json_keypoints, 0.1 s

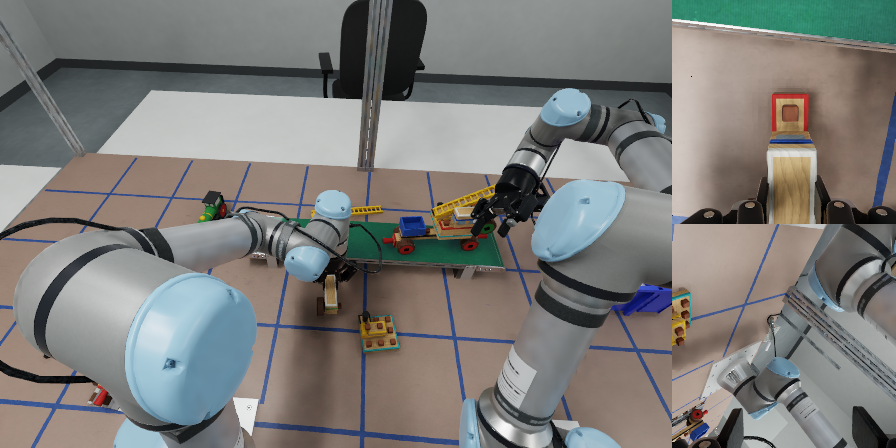R 414 -255 316, -79 52 -34, -58 -43 69, 72. L 403 94 84, -2 1 -100, 11 -99 -2, 32. Camera -110 57 897, 67 3 -74, 6 -100 1
{"right": {"points": [508.3, -316.9, 356.9, 440.9, -235.3, 283.9, 387.2, -274.9, 347.6]}, "left": {"points": [405.1, 92.7, 203.5, 406.0, 68.9, 83.1, 400.2, 120.1, 84.0]}}

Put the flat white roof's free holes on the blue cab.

{"right": {"points": [508.4, -317.3, 356.6, 441.0, -235.6, 283.8, 387.4, -275.1, 347.4]}, "left": {"points": [404.5, 93.5, 199.8, 403.5, 85.3, 79.7, 401.2, 105.2, 80.0]}}
